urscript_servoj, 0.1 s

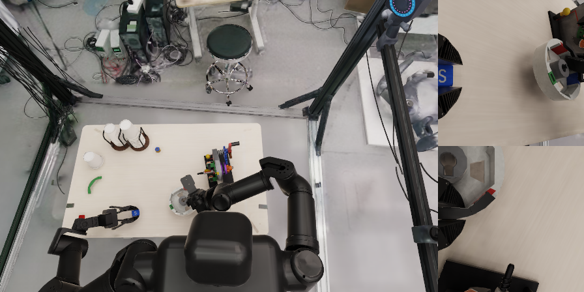R joints 104 -170 -65 -110 -123 3 -67, 306 119 55, 39 23 -89, 51 -86 0, 14. L joints 37 52 16 -75 11 -46 -63, 221 398 28, 28 -73 -63, -96 -17 -22, 27. Camera 48 -5 1288, 38 0 -93, 0 -100 -1
servoj([1.8173, -2.9657, -1.1388, -1.9189, -2.1397, 0.0484, -1.1688]) # right
rq_move(217) # right
servoj([0.6523, 0.9061, 0.2783, -1.3134, 0.1900, -0.7975, -1.1037]) # left
rq_move(183) # left

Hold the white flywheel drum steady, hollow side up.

servoj([1.8537, -3.0334, -1.1253, -1.8105, -2.0849, 0.0280, -1.1281]) # right
rq_move(255) # right
servoj([0.6543, 0.9090, 0.3363, -1.3604, 0.0332, -0.8106, -1.0104]) # left
rq_move(255) # left
